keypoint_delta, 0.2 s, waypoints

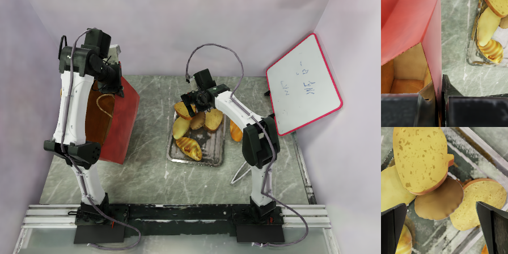R 60 855 613, -27 83 49, 84 -5 54, 86. L -232 649 524, 14 88 46, 99 -17 2, 3. Camera 971, 2 86 51, 100 -3 0

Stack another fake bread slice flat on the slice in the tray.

R480500514510510496520503495 L500500500496501500504499500
